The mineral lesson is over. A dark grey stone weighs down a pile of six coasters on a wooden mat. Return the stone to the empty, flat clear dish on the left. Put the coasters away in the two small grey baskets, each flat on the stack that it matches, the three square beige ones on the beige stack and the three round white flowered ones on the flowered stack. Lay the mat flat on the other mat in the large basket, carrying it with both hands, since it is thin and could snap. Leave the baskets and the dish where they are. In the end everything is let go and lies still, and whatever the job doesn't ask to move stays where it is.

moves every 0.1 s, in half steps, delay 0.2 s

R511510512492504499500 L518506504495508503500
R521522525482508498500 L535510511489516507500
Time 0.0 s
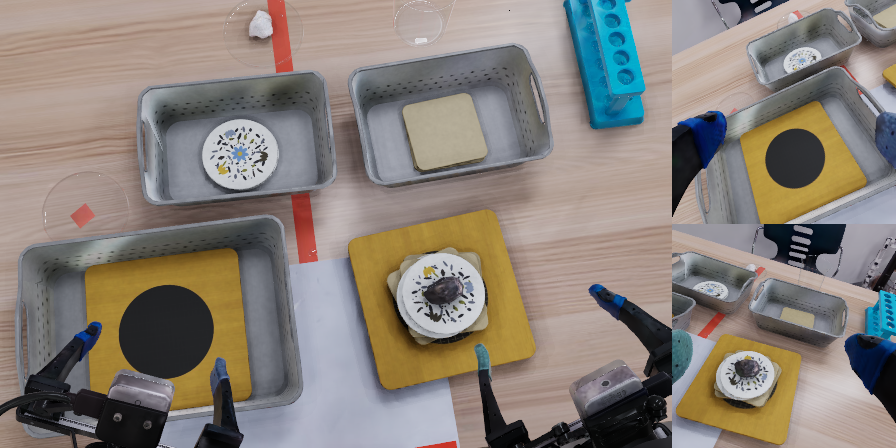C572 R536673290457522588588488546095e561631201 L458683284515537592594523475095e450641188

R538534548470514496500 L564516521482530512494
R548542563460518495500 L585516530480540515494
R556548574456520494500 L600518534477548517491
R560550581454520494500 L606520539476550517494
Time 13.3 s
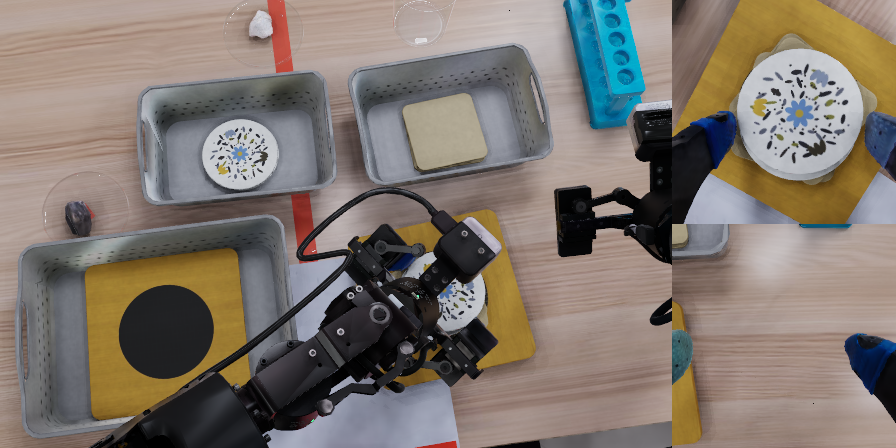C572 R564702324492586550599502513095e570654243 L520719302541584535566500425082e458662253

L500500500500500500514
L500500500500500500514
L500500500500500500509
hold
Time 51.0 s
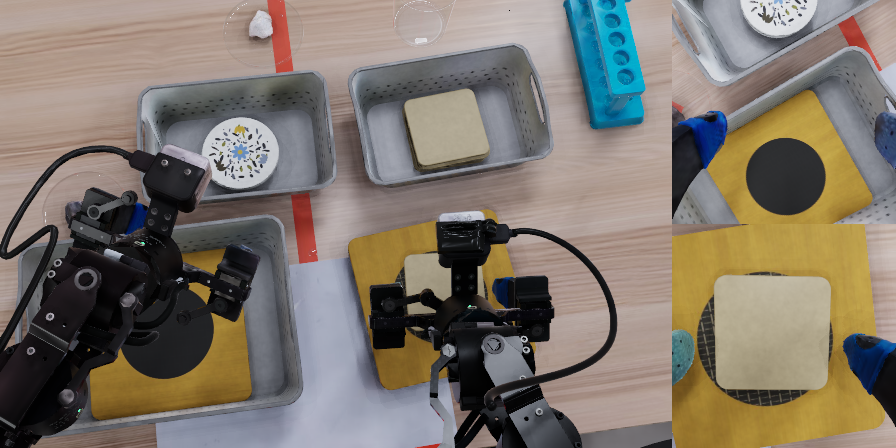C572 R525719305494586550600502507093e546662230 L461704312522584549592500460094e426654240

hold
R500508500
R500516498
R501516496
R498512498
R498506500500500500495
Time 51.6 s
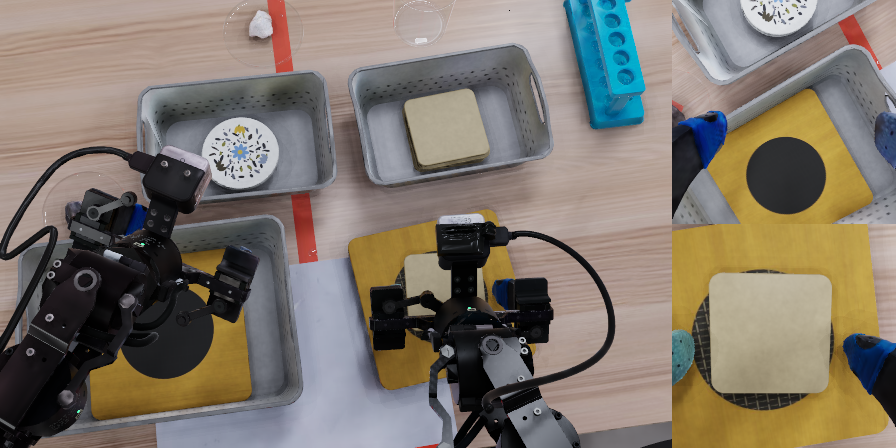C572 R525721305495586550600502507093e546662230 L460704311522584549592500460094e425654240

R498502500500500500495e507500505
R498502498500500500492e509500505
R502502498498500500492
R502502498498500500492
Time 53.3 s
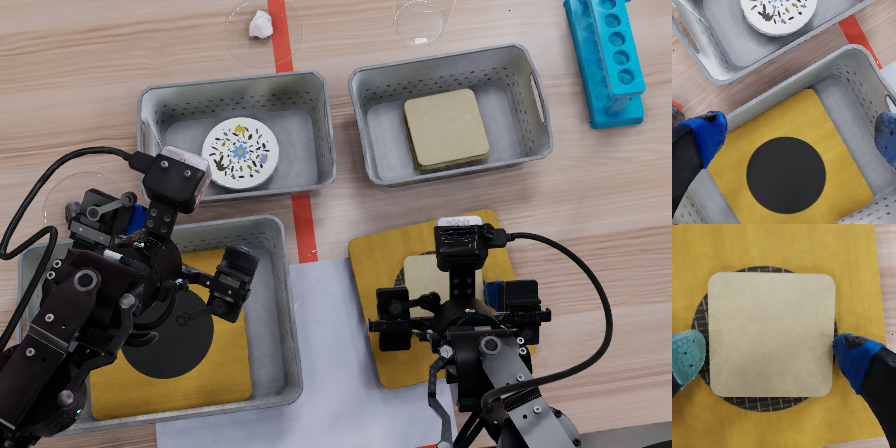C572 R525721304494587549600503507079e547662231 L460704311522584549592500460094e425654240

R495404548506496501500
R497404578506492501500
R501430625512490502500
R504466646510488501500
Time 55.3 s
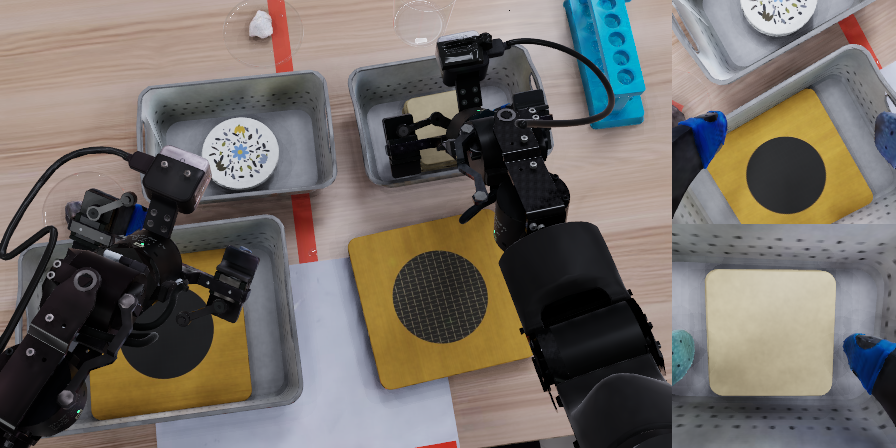C572 R527722351487587548598502522093e539655276 L460704311522584549592500460094e425654240

R493494505
R495496503
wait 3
R500484502 L521500495495494495496
R500470500 L540502489489486492500
R502438498 L585498481478474483485
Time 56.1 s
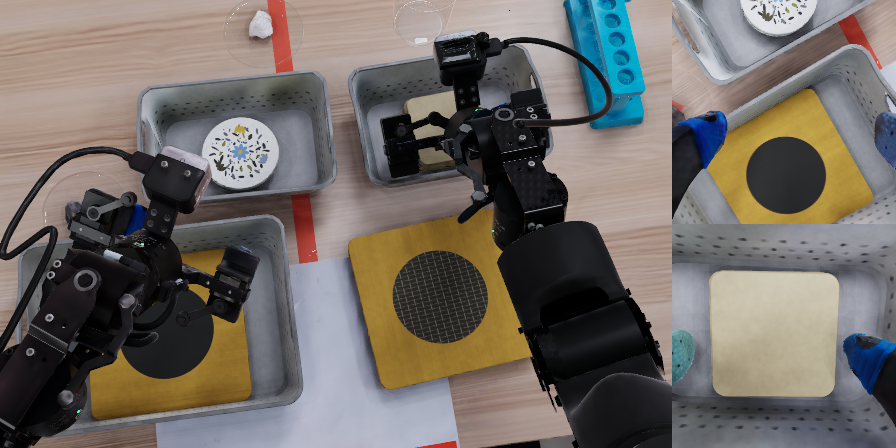C572 R526721352487587548597502523093e539655276 L460704311521585549592500461093e427655240

R507416495 L615498473469466478487
R513412463491498509490 L639494473467462473480
R522424426478496515490 L639492475465458475485
R538462396470496516482 L631502471465462475481e613524515
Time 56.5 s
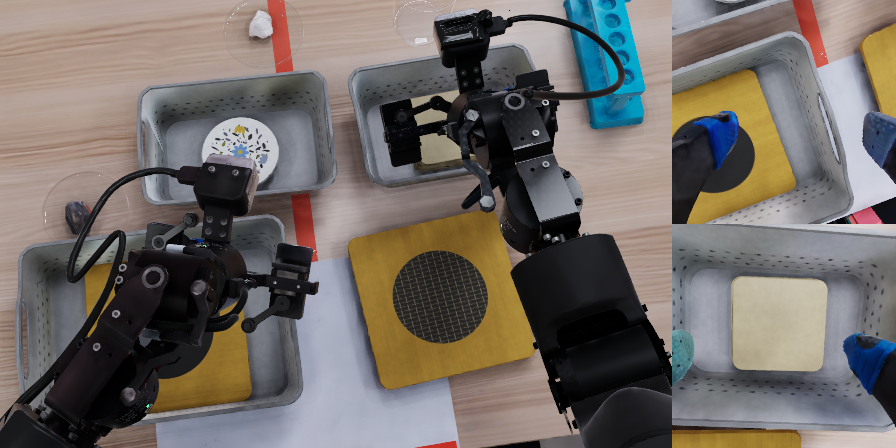C572 R526707348484589544597505524089e545658270 L481705304523591535597481488072e440661244

R536488386467496518486 L616508475469464478488e622516494
R539502380464496515481 L578540478476472485491
R538500384466496515487 L547566482483484490500
R533514404472496514485e561484452 L514572490490492499500
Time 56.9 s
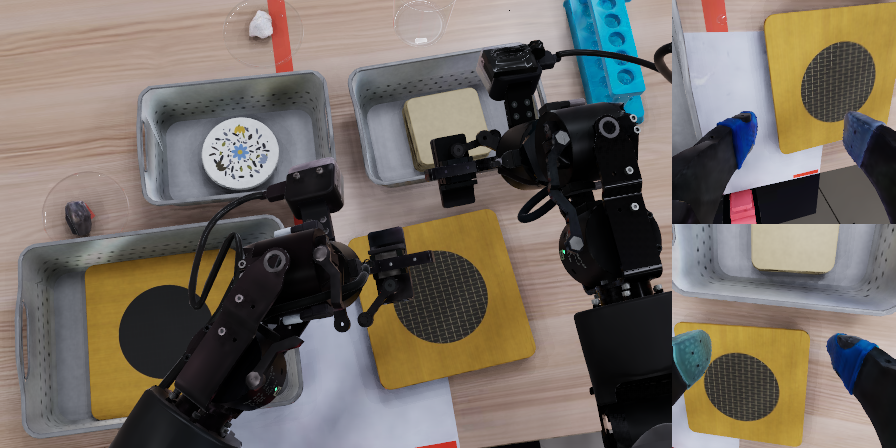C572 R532703328474594523595521525069e553660262 L503705300529593523593467514054e458664246

R529532417474496511491e560480460 L507560493
R521554446483498504494 L505540497
R508566473492500503500 L502528498
R502560486 L504512501
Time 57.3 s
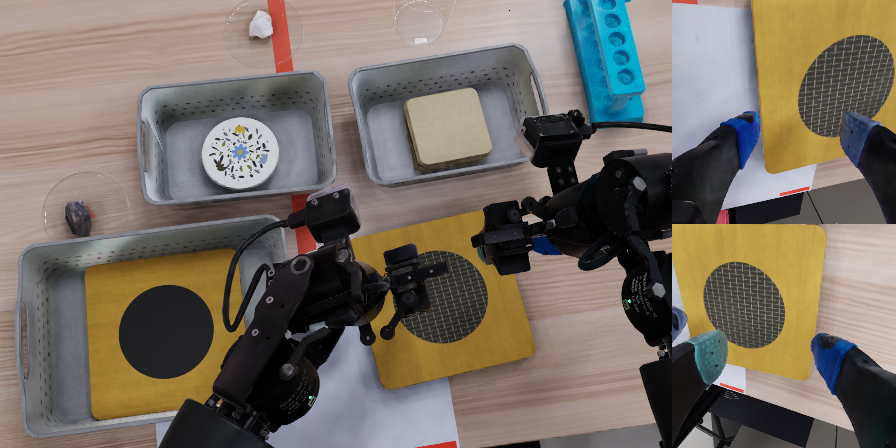C572 R538708310464593504591534523051e562658253 L506718299529594520592467520051e465665244

R503552490e507496507 L504502501
R503536494e511492508 L506498501
R508524497 L506498503
R504510501 L506498503
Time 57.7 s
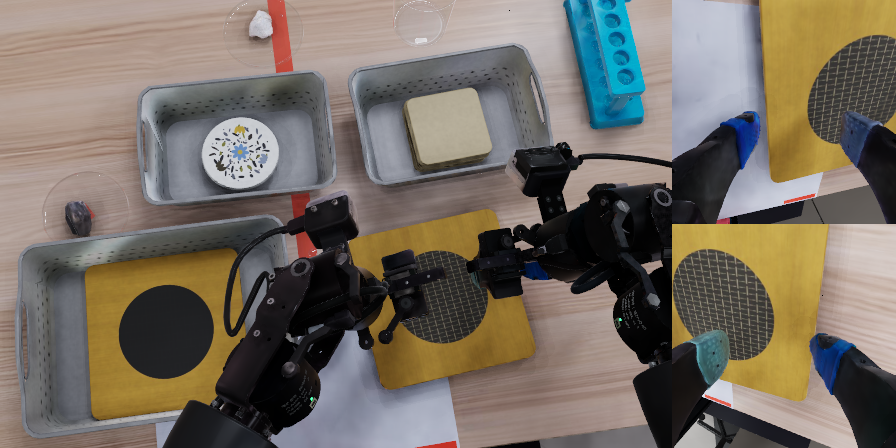C572 R538719308463593502591536523050e562658253 L506720298529594519592467521051e465665244

R502504500 L504498503
hold
hold
hold
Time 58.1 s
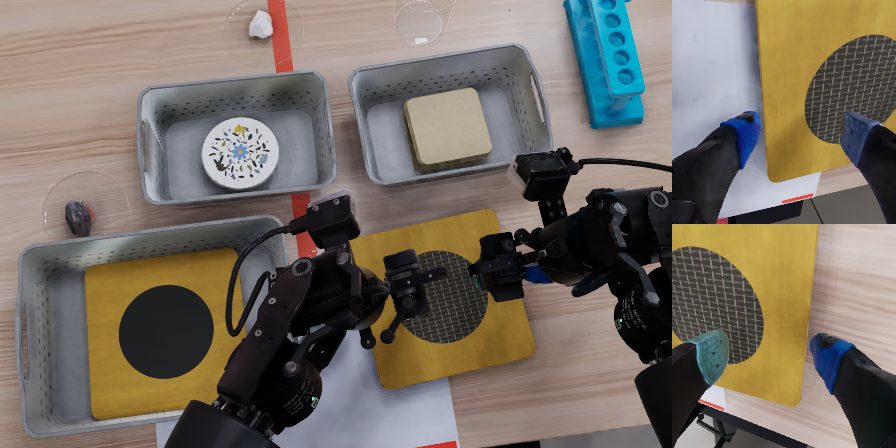C572 R538720308463593502591535522050e563658253 L506720299530594519592467521051e465665244

R500510498 L500508498
R500518498 L499518496
R498520498 L499524494
R498520500 L499526494
R500516500 L501520496
R500512498 L501514496
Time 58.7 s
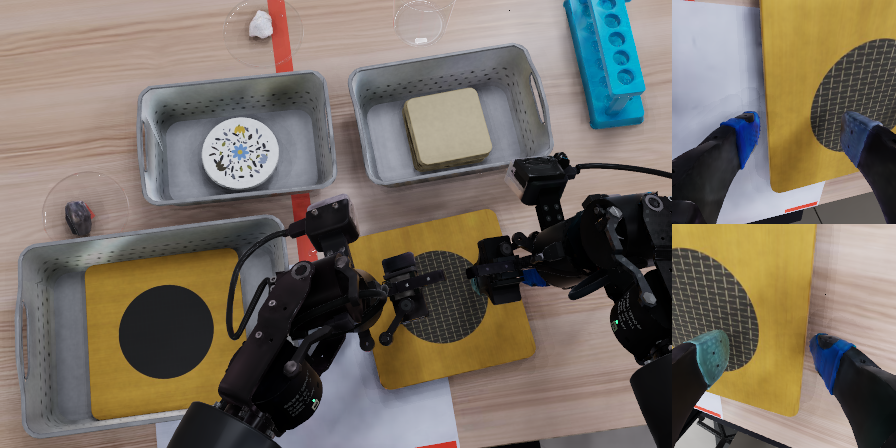C572 R538723308463593502591536522050e562658254 L506723299530593520592466521051e466665244

R502506498500500498487 L500506498500500500487
R500502500500500500487 L500500500500500500488e489500505
R500500500500500500494 L500500500500500500493e489500505
hold
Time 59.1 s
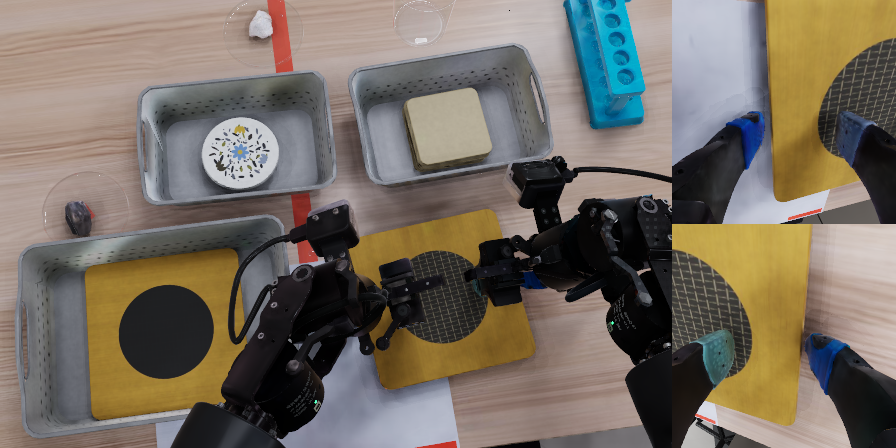C572 R538725308463593502591535522042e561658254 L506725298530593520592466521043e466664244

hold
hold
R496500497500500500492 L500502498500500500491
R494500497500498502492 L504502499500502498491
R491502493497496504492 L508500499500504498492
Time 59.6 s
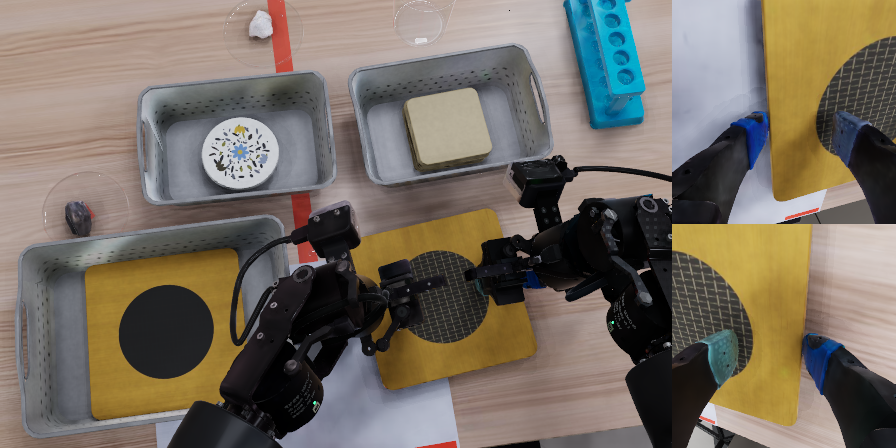C572 R538725308464593502591535522039e561658254 L507725298530593520591466521040e466664244

R489502490 L512502498
R487500492 L513502496501504496490
R485502490499496504490 L515500496501504496490e491500507
R485502488497494504490 L512500498e491500507
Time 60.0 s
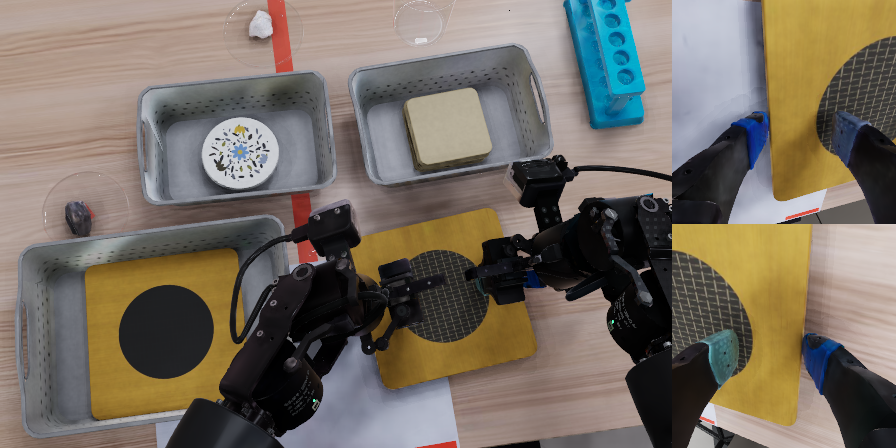C572 R538725308464593502591535522039e561658254 L507725298531593519592466521040e465664245

R485502488497494504490 L512500498
R485502488497496504490 L512500498
R485502488497496504490 L512500498
R485502488497496504490 L512500498
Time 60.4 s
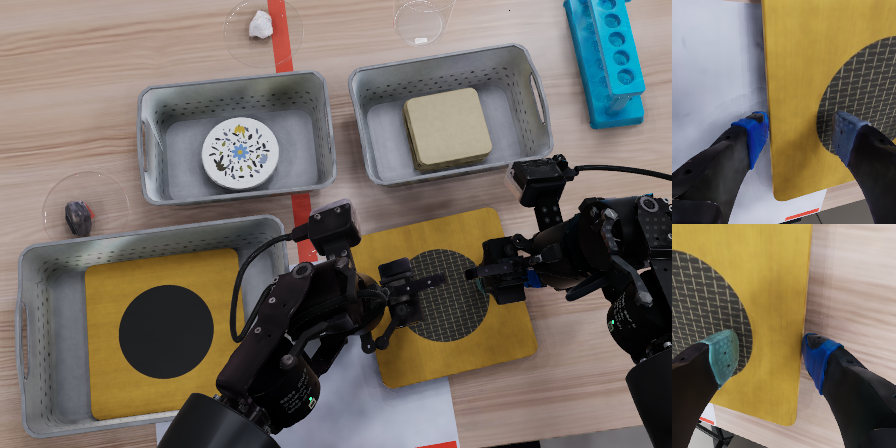C572 R539725309464593502591535522038e561658254 L507725298531593519592465520040e464664246

R485502488497496504490 L512500498
R485502488497494504490 L510500497
R485502488497494506490 L510500497
R485502488497496506490 L512500498
R484502488497496504490 L512500498
R484502488497496504490 L510500497
R485502488497496504490 L510500497
R484502488497496504490 L510500497
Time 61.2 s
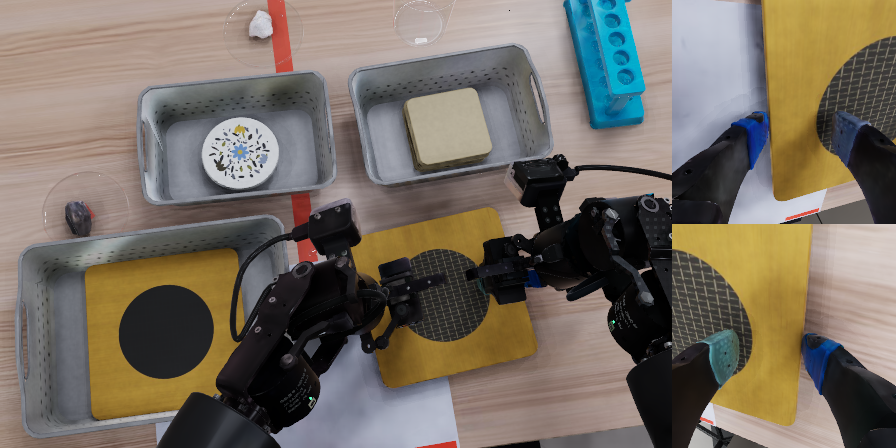C572 R539725309464593502591535522038e562658254 L507725298531593519592465520040e464664246

R484490488497496504490 L510488497
R484478488497496504490 L513476496
R485450492499494506490 L512446500
R484426498501496506490 L512422504
R460410497501496506504 L489408505506504497490
R436402495503498506500e521486507 L466402501505504497490
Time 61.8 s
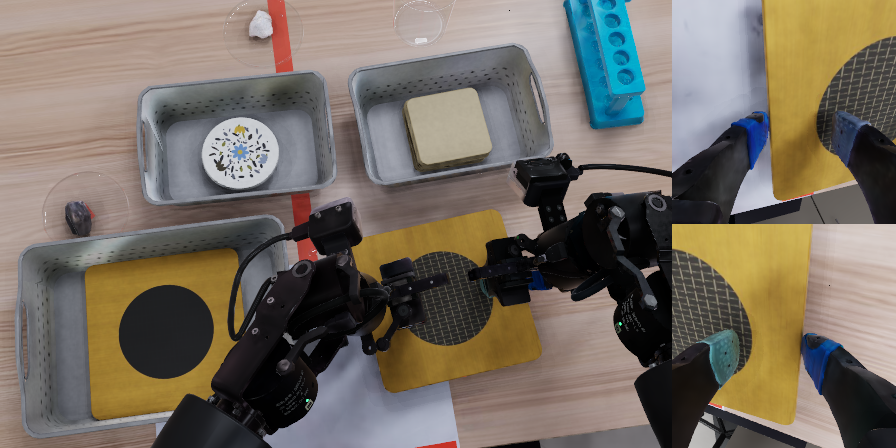C572 R539717307465594500591534522038e564657253 L507718297531594517592466521040e461665245

R398436492505500507490e502496514 L428434498505506497490
R375472485503498506490 L404472495505504495490
R360494473499498508504 L391492483501506494493
R358490475499498508500 L395492484501506494500
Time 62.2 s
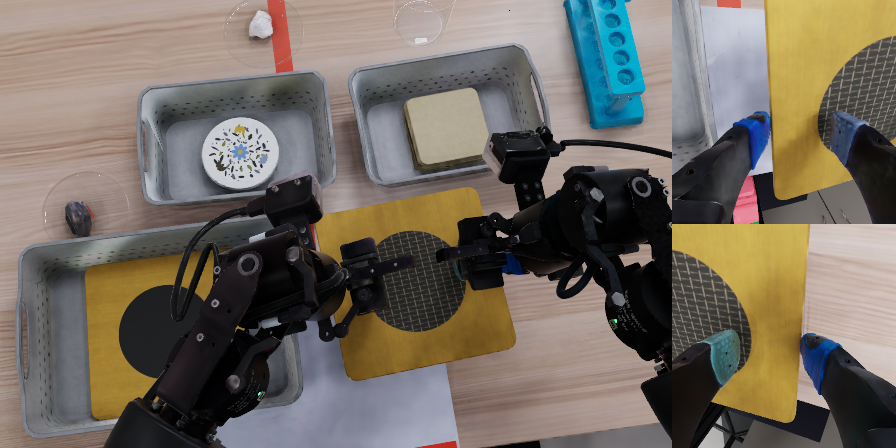C572 R527706306465594503592533519035e565656254 L494706297530594519593467518037e453664243

R358488477499498508500e438518528 L395490484501506494500
R362488477499498508500e432514527 L399492484501506494500
R364490475499498508500 L399494484501506494506
R364492475499500508500 L399494482499506492500
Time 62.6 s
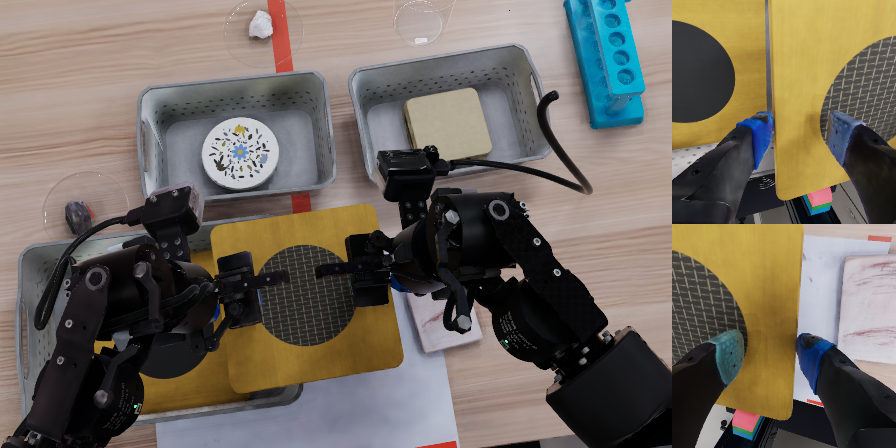C572 R503706303466594504593533516032e552661258 L469705294530594518593467515034e438662236

R374494477499500508500 L412496482499506492500e438460481
R386492478499500506500 L421498485499506492500e441458488
R412504482 L449510487499506492500
R431514487 L469520492499504492500
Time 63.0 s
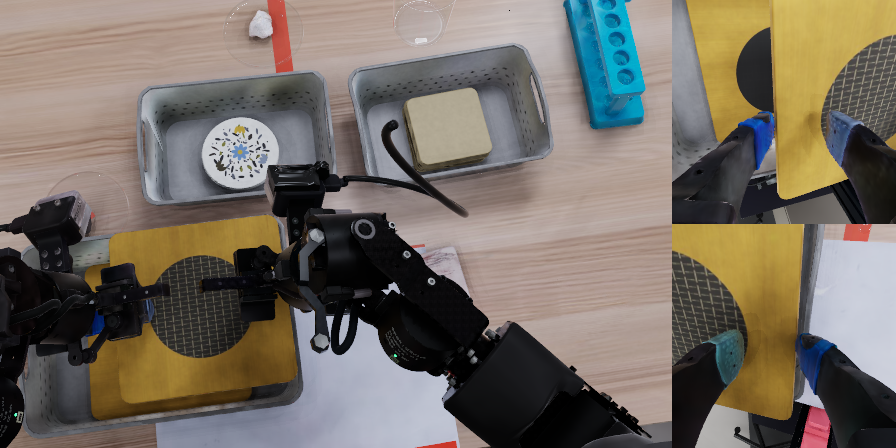C572 R477706299464593505593535514032e535663261 L442705291530594517594468511033e426655231

R459516490 L497522494499504490500
R477514493 L515520496499502490500e492494503
R486504496 L524510501501502490500e494494503
R485494494497500506500 L523502497499504492500
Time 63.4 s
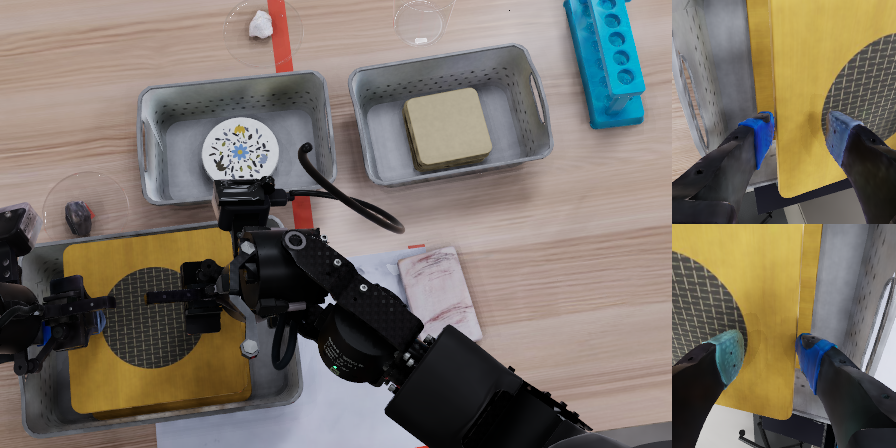C572 R470711298465593506593534515032e528662260 L436710290530594516594468511033e422652231

R484490496499500506500 L522496503501502492500
R484490496499500506500 L522496503501502492500
R484488498499498506500 L522496503501502492500
R484488498499498508500 L522496503501504492500
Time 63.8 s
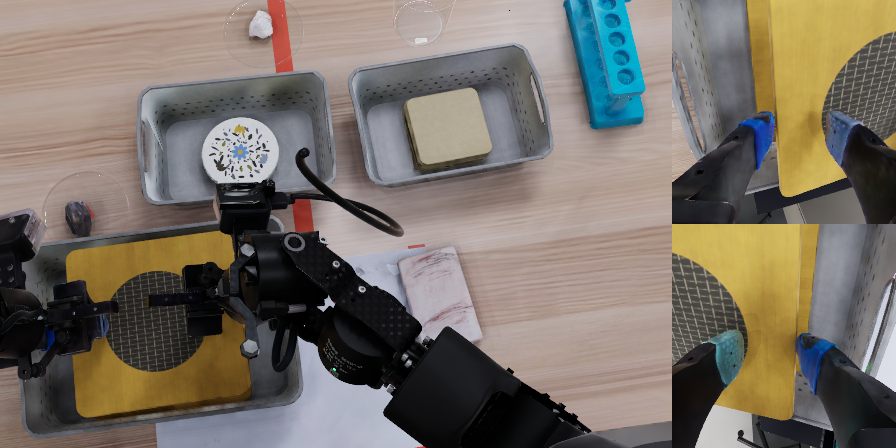C572 R470711298465594505593534514032e528662260 L436710289530594515594468511032e421651231

R484490496499498506500 L520496503501502492500
R485490494499498506500 L520496501501502492500
R485490494499498506500 L520498501501502492500
R485490494499498506500 L518496500501502492500
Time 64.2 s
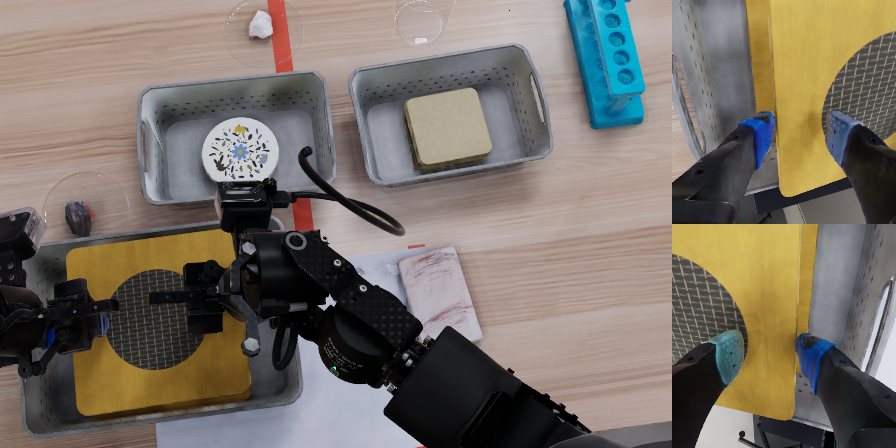C572 R470711298465593506593534513032e528662260 L436710290531594515594468511032e421651231

R485490494499498506500 L520496501501502492500
R484490496499498506500 L520496501501502492500
R484490496499498506500 L518496500501502492500
R485490494499498506500 L518496502501502492500
R485492494499498506500 L520496503501502492500
R487490494499498506500 L520498501501502492500
R487502494499498506500 L520508501501504492500
R486514496499498506500 L520520501501502492500
R487534494 L520540501501502494500
R487548492 L522554501501504494500
R489548488495498503500 L522552499501504492500
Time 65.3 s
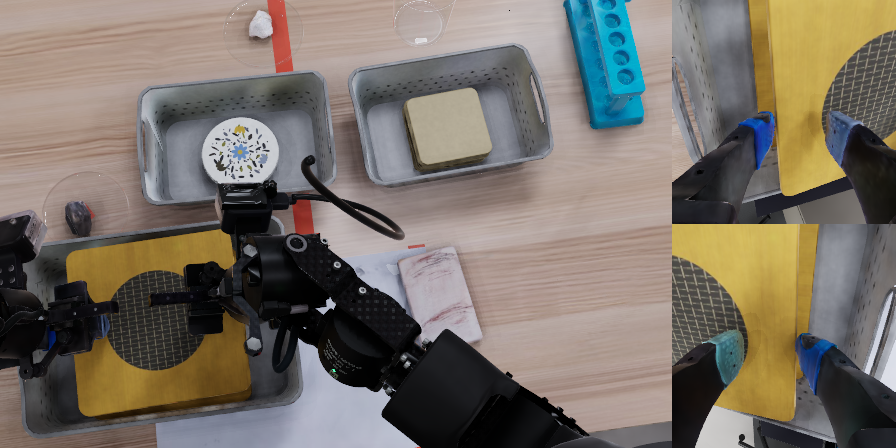C572 R470715299464593507593535514032e527662259 L435714290531594516594467511032e422652232

R489540488495496503500 L522544499501502492500
R487526492497496506500 L520530503501502494500
R487514494 L520520505501502494500
R484502496 L518508504503502494500
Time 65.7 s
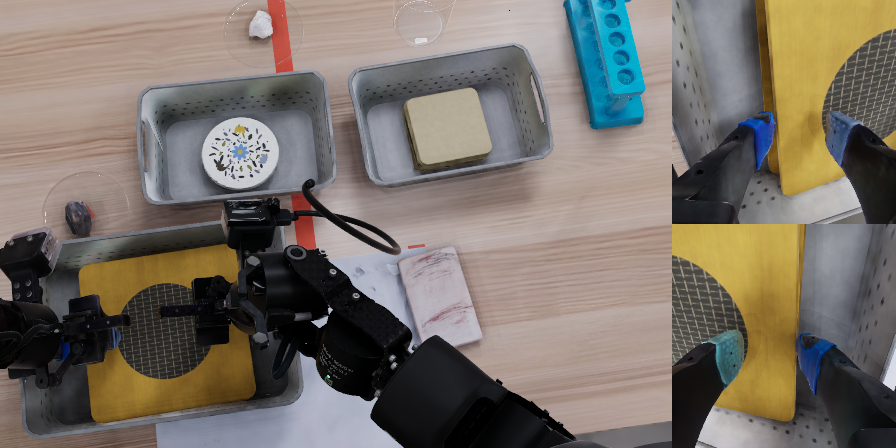C572 R470724298465593506593534514032e525662259 L436723289531594515594467511032e425654233

R486496496 L520502505503502494500
R486494496 L520500505503504494500
R487494494 L520500505503504494500
R487494494 L520500505503504494500
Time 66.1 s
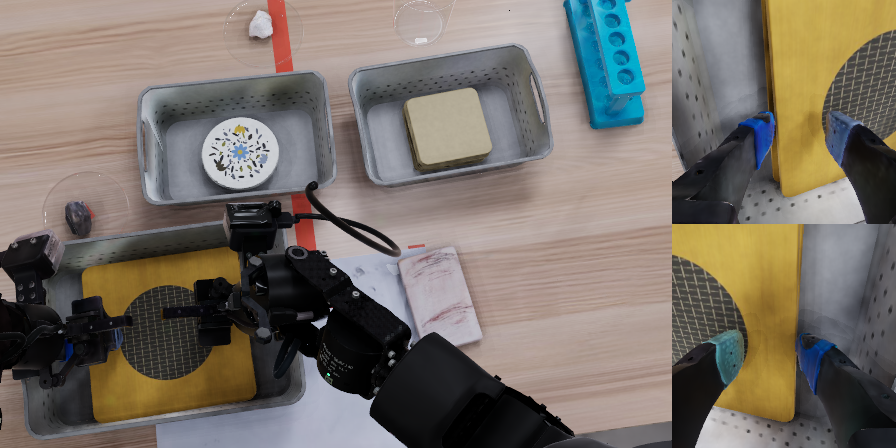C572 R470726298464593505593535513032e525662260 L436725289531594515594467511032e425655234

R487496494 L520500503503502494500
R486496496 L518500502
R487494494 L518498504
R487494494 L519498507503502494500
R487494494 L518498504
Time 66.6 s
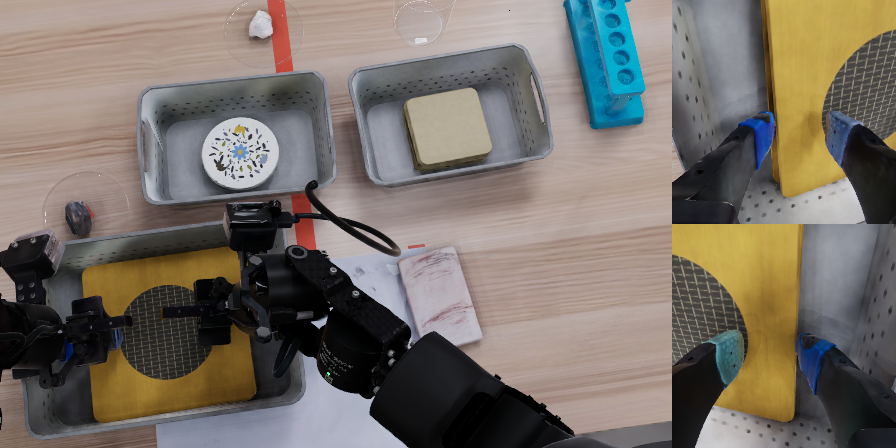C572 R470726298464593505593535513032e525662260 L436725289532594515594467511032e425655234

R486494496 L520498505
R486494496 L520498505
R487494494 L518498504
R490496497500498498514 L512500504502502500514
R494496497501500494500 L503500505501500506505
R502498500502500488500 L492502503498498512500
R512502504502502484494 L480504501498498516500
